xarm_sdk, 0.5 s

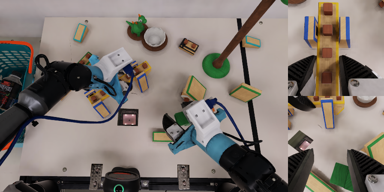R 231 -112 131, 59 45 -67, 58 -82 -4, 49. L 345 46 82, 29 -41 -86, -81 -58 0, 31. Camera 117 -22 690, 28 1 -96, 1 -100 0
right.set_servo_cartesian([231.3, -111.9, 130.9, -176.8, -48.0, 32.8])
right.set_gripper_position(448)
left.set_servo_cartesian([345.0, 46.5, 81.6, 179.8, -30.2, -54.4])
left.set_gripper_position(283)

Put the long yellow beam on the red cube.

right.set_servo_cartesian([227.4, -108.3, 129.9, -178.3, -47.9, 35.5])
right.set_gripper_position(456)
left.set_servo_cartesian([343.9, 47.0, 74.7, 179.9, -30.1, -54.8])
left.set_gripper_position(0)
